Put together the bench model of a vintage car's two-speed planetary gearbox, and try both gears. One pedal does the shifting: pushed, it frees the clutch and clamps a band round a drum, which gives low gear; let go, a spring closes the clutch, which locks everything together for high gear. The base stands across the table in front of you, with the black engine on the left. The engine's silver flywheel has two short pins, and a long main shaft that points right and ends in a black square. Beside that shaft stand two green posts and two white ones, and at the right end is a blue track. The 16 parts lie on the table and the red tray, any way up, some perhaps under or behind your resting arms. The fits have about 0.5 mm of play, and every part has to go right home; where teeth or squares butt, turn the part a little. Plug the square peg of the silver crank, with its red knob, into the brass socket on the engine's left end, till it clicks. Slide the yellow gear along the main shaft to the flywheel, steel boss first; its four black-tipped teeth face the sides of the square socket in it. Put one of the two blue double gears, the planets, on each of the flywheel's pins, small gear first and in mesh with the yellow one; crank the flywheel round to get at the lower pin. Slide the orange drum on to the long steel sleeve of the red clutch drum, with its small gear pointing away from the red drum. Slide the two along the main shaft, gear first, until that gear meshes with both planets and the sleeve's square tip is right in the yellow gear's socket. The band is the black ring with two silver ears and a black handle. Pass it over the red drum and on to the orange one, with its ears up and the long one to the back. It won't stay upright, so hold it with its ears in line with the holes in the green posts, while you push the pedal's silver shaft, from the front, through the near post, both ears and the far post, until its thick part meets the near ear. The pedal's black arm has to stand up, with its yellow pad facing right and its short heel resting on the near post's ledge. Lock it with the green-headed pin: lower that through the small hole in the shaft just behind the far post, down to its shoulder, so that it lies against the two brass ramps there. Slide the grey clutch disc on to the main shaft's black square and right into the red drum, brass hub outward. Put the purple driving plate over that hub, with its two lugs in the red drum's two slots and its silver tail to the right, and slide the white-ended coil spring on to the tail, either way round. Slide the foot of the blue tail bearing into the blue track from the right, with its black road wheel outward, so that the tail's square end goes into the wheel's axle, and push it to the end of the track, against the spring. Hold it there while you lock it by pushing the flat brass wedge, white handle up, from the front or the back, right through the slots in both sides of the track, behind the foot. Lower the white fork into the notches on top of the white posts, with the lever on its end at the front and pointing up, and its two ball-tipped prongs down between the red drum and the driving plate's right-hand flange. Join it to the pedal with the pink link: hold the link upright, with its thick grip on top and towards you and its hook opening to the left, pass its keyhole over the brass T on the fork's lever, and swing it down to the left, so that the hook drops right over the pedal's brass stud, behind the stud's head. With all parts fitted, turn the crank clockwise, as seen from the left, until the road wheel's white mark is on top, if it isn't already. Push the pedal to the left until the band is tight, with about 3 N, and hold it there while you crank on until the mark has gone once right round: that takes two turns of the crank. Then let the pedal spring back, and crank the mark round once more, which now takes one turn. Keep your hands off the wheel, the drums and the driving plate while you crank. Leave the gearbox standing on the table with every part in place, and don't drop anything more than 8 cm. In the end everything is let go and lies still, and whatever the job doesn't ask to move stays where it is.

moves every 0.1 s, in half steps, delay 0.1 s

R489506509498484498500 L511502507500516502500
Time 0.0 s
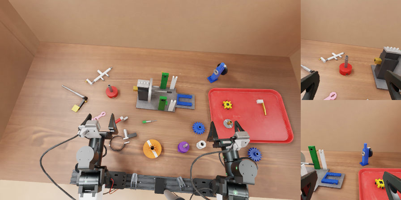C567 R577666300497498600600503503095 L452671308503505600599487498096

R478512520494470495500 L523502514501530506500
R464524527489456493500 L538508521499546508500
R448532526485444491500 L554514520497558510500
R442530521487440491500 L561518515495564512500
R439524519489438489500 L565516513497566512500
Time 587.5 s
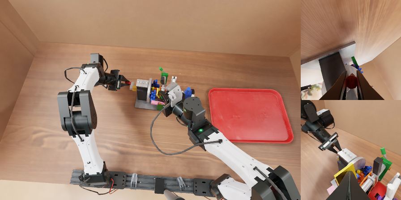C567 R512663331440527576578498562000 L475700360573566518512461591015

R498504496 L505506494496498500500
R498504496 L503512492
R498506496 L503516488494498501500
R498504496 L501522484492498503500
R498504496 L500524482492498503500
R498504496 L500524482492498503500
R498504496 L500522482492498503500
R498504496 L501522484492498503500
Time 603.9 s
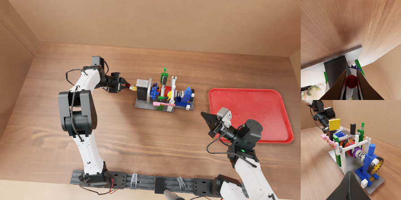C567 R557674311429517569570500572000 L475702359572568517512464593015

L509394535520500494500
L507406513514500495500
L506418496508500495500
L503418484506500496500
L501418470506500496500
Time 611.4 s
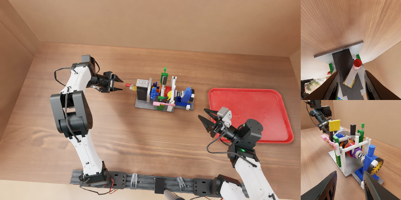C567 R557673312429517568569499572039 L467697355573567514511468594037

L498488502
hold
hold
hold
hold
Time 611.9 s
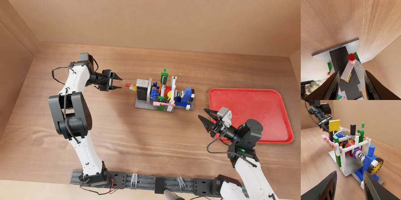C567 R557673312429517568569499572039 L467694356573567517512464592037

hold
hold
hold
hold
hold
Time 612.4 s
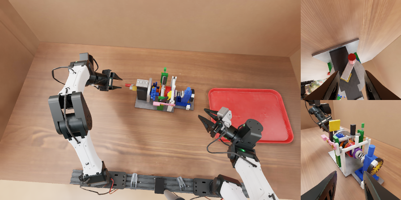C567 R557673312429517569569499572039 L467694356573567517512464592037

hold
hold
hold
hold
hold
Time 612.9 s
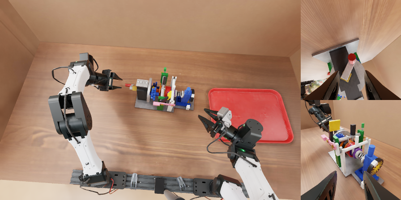C567 R557673312429517569569499572039 L467694356573567517512464592037

done
